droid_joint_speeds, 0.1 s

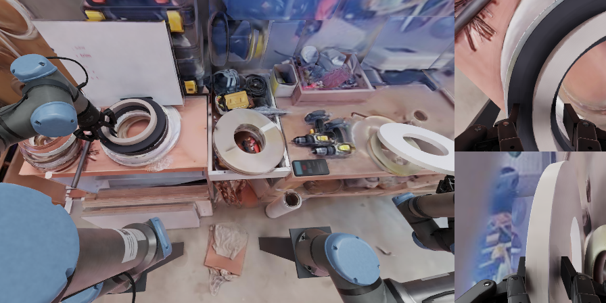R joints -162 -148 -109 76 136 89, 247 -931 162, 90 -44 -1, -1 1 -100, 36. L joints -64 -89 -120 -61 90 -22, 449 416 192, 0 0 -100, 73 -68 0, 45. Camera 72 1 808, 42 -5 -91, -6 -100 3

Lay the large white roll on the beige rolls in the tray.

[-0.04, -0.14, 0.04, 0.11, 0.04, 0.00, 1.00, 0.00, 0.00, 0.00, 0.00, 0.00, 0.00, 0.48]
